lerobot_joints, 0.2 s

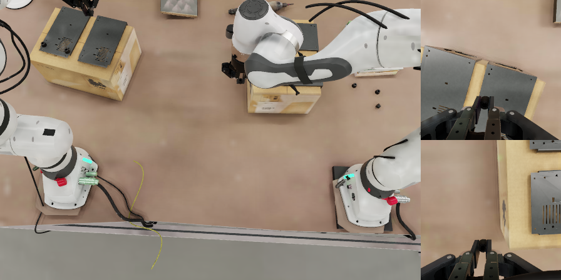R joints 29 5 30 -124 -5 129 63, 287 -61 211, 3 -2 -100, 2 -100 2, 15. L joints -3 -6 -4 -131 -1 126 -7, 495 473 257, 0 -2 -100, 4 -100 2, 16. Camera -278 22 1205, 33 1 -94, 5 -100 1
{"right_j1.pos": 28.6, "right_j2.pos": 5.2, "right_j3.pos": 30.3, "right_j4.pos": -124.3, "right_j5.pos": -5.5, "right_j6.pos": 129.0, "right_j7.pos": 62.7, "right_grip.pos": 17, "left_j1.pos": -2.9, "left_j2.pos": -5.8, "left_j3.pos": -3.7, "left_j4.pos": -131.4, "left_j5.pos": -1.3, "left_j6.pos": 125.7, "left_j7.pos": -6.9, "left_grip.pos": 18}

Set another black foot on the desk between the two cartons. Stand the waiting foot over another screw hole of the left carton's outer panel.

{"right_j1.pos": 32.1, "right_j2.pos": 16.6, "right_j3.pos": 30.4, "right_j4.pos": -116.6, "right_j5.pos": -10.5, "right_j6.pos": 130.6, "right_j7.pos": 68.8, "right_grip.pos": 1, "left_j1.pos": -0.9, "left_j2.pos": -0.8, "left_j3.pos": -1.5, "left_j4.pos": -126.7, "left_j5.pos": 0.6, "left_j6.pos": 125.3, "left_j7.pos": -2.9, "left_grip.pos": 0}
